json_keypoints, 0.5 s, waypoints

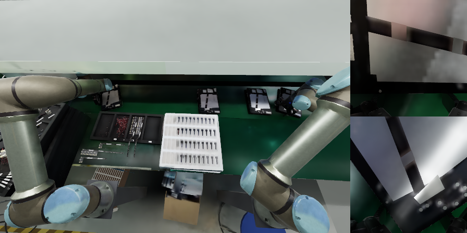R 599 -724 -14, -1 0 -100, -83 -56 1, 82. L 675 693 -21, -7 13 -99, -94 -34 2, 87. Camera 70 9 907, 45 5 -89, 4 -100 -3
{"right": {"points": [600.8, -724.2, 105.5, 641.5, -695.3, -15.0, 556.9, -752.8, -14.0]}, "left": {"points": [683.2, 678.0, 97.9, 624.2, 674.8, -19.5, 725.1, 711.4, -22.1]}}

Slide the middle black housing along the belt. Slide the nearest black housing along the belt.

{"right": {"points": [599.1, -739.2, 107.9, 638.2, -709.4, -12.7, 556.6, -769.8, -11.4]}, "left": {"points": [693.5, 641.7, 101.4, 639.2, 630.9, -17.8, 744.1, 653.0, -19.4]}}
